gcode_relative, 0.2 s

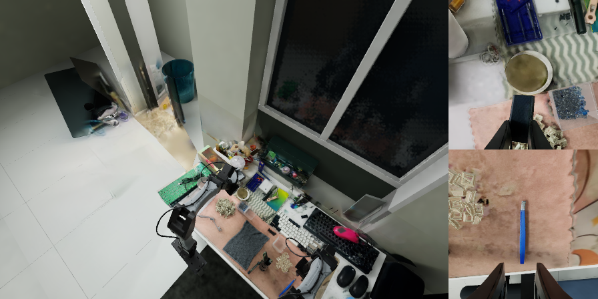R 307 -239 106, -19 3 -98, -9 -100 -1, 24. L 397 280 167, 51 -8 -86, -13 -99 2, 15. Camera -39 -81 1301, 41 42 -81, 71 -70 0

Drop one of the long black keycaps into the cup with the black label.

T1 G91 G1 X0.0 Y0.0 Z0.0 A0.0 B0.0 C0.0 S24.4
T2 G91 G1 X-9.2 Y19.3 Z-0.3 A0.5 B1.0 C1.9 S0.0
